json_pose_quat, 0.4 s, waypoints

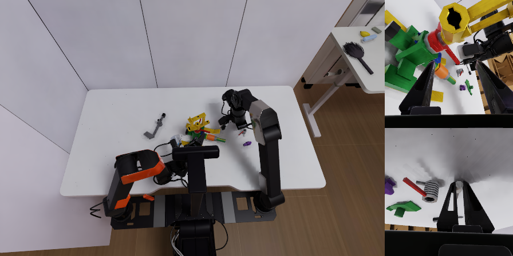R 368 -257 13, 4 -25 -97, 98 20 -1, 10. L 266 -38 105, 86 -48 -17, -11 -51 85, 59. Camera -144 24 921, 49 -3 -87, -5 -100 1
{"right": {"position": [0.368, -0.257, 0.013], "rotation": [0.095, 0.627, 0.769, -0.083], "gripper": 0.010}, "left": {"position": [0.266, -0.038, 0.105], "rotation": [0.450, 0.738, 0.206, 0.458], "gripper": 0.059}}

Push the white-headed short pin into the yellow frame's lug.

{"right": {"position": [0.368, -0.257, 0.046], "gripper": 0.000}, "left": {"position": [0.266, -0.038, 0.104], "rotation": [0.451, 0.738, 0.206, 0.458], "gripper": 0.060}}
